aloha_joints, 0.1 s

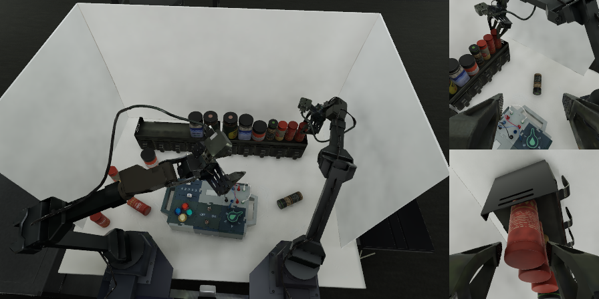R joints -17 44 -39 24 82 -89, 563 -371 177, 14 40 -91, -94 35 0, 52. L joints -70 -24 11 15 48 -16, 182 -57 487, 46 -70 -54, -84 -54 0, 66. Camera -161 -48 1096, 54 3 -84, 5 -100 0
[-1.214, -0.419, 0.186, 0.259, 0.832, -0.285, 0.99, -0.289, 0.768, -0.679, 0.414, 1.435, -1.551, 0.79]

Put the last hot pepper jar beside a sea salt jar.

[-1.153, -0.419, 0.193, 0.199, 0.889, -0.214, 1.00, -0.298, 0.754, -0.723, 0.409, 1.488, -1.535, 0.80]
